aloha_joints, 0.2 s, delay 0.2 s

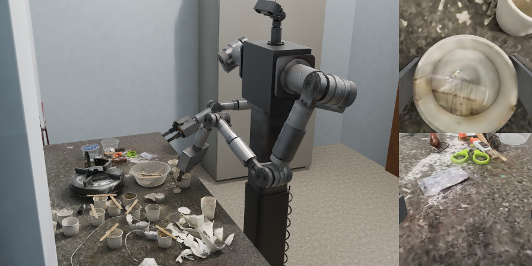R joints 60 -73 -78 -118 29 25 -7, 359 -413 73, 91 2 -42, 0 -100 -3, 80. L joints -106 -101 158 -103 -2 95 -21, 406 -5 46, 27 -32 -91, -77 -64 -1, 55. Camera 945 1676 887, -32 -88 -34, -94 34 0
[-1.851, -1.755, 2.763, -1.793, -0.042, 1.661, -0.369, 0.69, 1.051, -1.272, -1.354, -2.058, 0.499, 0.441, -0.116, 1.00]

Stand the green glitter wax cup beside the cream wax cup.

[-1.822, -1.777, 2.731, -1.786, -0.013, 1.665, -0.325, 0.84, 1.051, -1.272, -1.354, -2.058, 0.499, 0.441, -0.116, 1.00]
